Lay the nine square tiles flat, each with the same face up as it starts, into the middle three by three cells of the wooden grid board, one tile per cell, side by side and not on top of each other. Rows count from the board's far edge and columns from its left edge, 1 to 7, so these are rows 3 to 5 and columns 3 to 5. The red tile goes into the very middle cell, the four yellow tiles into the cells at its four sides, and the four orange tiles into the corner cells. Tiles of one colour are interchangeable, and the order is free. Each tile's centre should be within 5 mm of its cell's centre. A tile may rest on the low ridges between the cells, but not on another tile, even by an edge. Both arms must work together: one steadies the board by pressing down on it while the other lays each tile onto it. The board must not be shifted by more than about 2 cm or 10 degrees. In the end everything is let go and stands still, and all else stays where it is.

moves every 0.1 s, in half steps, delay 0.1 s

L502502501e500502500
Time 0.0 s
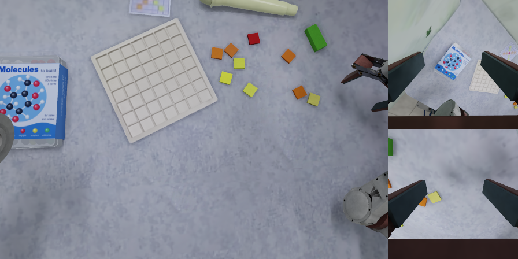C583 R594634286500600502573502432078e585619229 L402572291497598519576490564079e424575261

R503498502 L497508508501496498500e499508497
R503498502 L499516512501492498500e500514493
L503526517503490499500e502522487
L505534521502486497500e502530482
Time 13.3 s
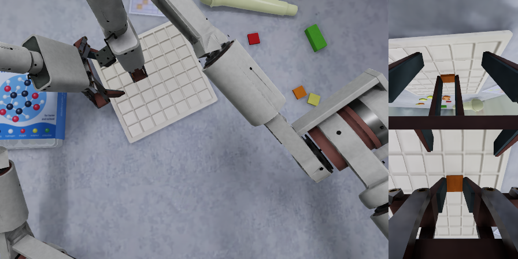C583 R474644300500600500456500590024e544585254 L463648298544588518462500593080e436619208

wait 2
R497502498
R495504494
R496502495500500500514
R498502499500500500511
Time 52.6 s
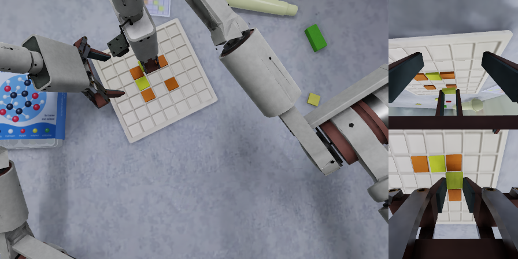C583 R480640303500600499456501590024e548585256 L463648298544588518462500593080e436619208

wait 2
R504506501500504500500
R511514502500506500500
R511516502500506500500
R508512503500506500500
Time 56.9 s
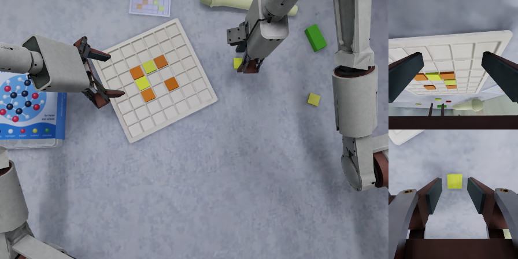C583 R533642307500600500495500600039e577607248 L463648298544588518462500593080e436619208

R499518502
R501512498
R501508498
R500510500
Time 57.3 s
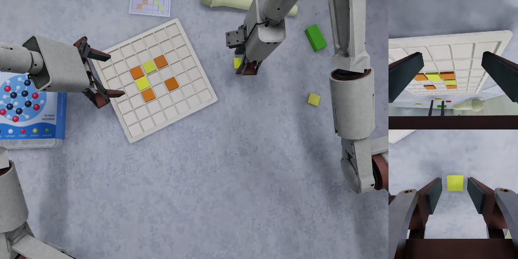C583 R533645307500600500495500600039e577607247 L463648298544588518462500593080e436619208

R500508500
R500506500
R500504500500500500481
R500502500500500500481
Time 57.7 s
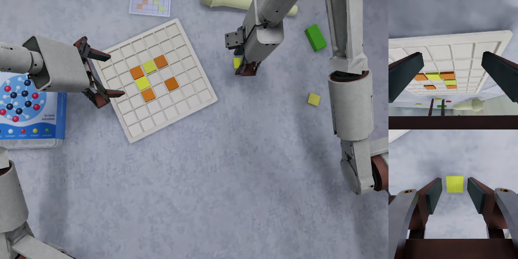C583 R532646307499600500495500600032e577608246 L463648298544588518462500593080e436619208

R500500500500500500489
hold
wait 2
R501490498
R500480500
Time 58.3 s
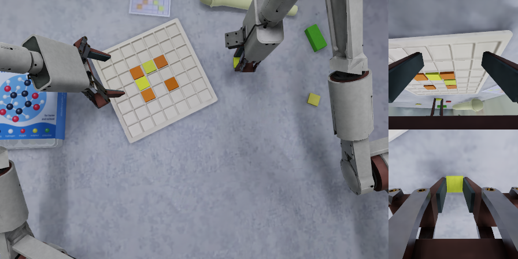C583 R533646307500600500495500600024e578608246 L463648298544588518462500593080e436619208

R497476501502484501500
R496472499502468501500
R494476498500466500500
R488480499500466500500
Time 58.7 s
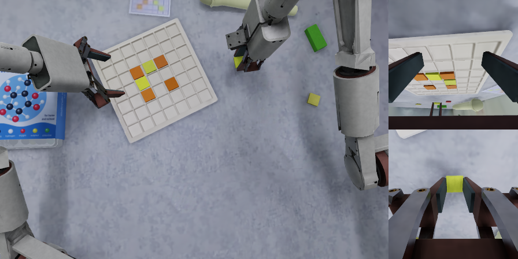C583 R532641306499600500475500597024e578606249 L463648298544588518462500593080e436619208

R493490500500482500500
hold
hold
hold
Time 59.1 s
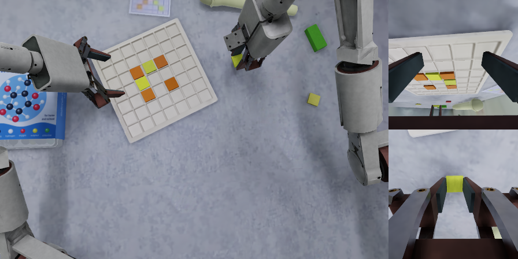C583 R531639306499600500467500595024e578604251 L463648298544588518462500593080e436619208

R469498496500496500500e488494504
R392498477501490503500e453480512
R321496450501484503500e420464518
R301496429500482500500e404452519
R331498428502484497500e411452514
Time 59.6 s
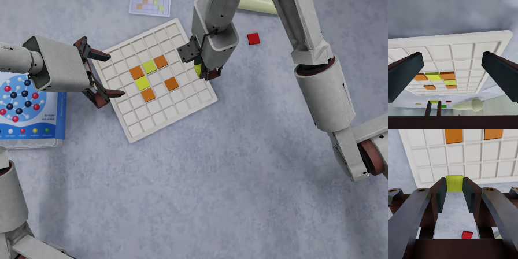C583 R504639298498600499461500592024e568600253 L463648298544588518462500593080e436619208

R399500450502490497500e442468506
R463498480e477486501
R495498497
hold
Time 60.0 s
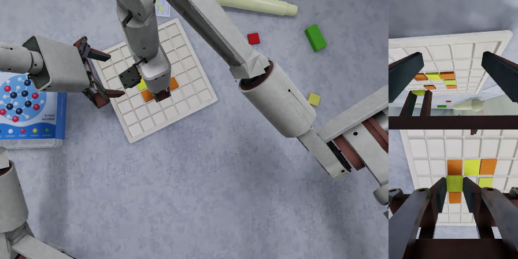C583 R485639289499600499455500589024e557594254 L463648298544588518462500593080e436619208

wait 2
R504510501
R509516501
R511518502
R506514502
